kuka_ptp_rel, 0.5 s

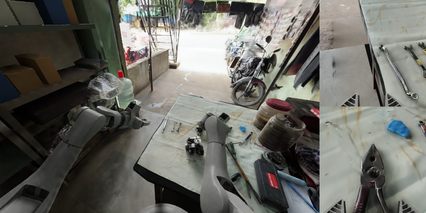R joints -36 21 18 -96 12 -45 -56, 592 -412 27, 39 -59 -70, -84 -55 0, 62. L joints 39 31 13 -119 -22 68 -20, 611 102 117, 61 -45 -66, -59 -80 0, 28. Base. Camera 53 26 649, 81 -1 -59, -1 -100 0

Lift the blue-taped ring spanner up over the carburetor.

R: PTP_REL {A1 -2.24, A2 -2.51, A3 4.38, A4 -18.34, A5 4.21, A6 -18.31, A7 1.69}
R: GRIP(37.8)
L: GRIP(28.7)
SET_base({forward 0.1, left 0.0, turn_left 0.04})
